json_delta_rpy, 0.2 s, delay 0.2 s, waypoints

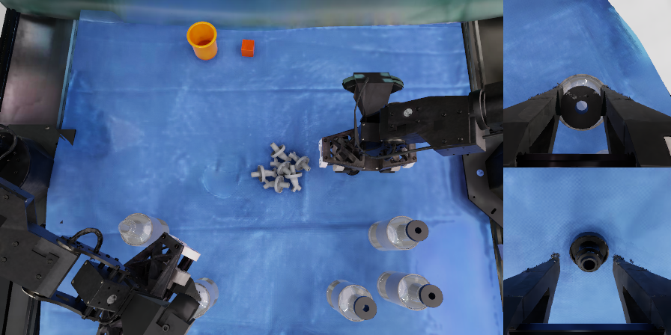R 24 -163 28, 1 1 -100, -1 -100 -1, 37. L -214 112 159, -29 -46 -84, -86 51 1, 25. Camera -142 5 680, 24 4 -97, 1 -100 -4

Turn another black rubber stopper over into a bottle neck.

{"right": {"position": {"x": 0.0, "y": -1.9, "z": -6.2}, "rotation": {"roll": -0.4, "pitch": 0.4, "yaw": 0.0}, "grip": 0.54}, "left": {"position": {"x": 1.6, "y": 1.1, "z": -2.5}, "rotation": {"roll": -0.1, "pitch": -0.1, "yaw": 0.1}, "grip": 0.00}}
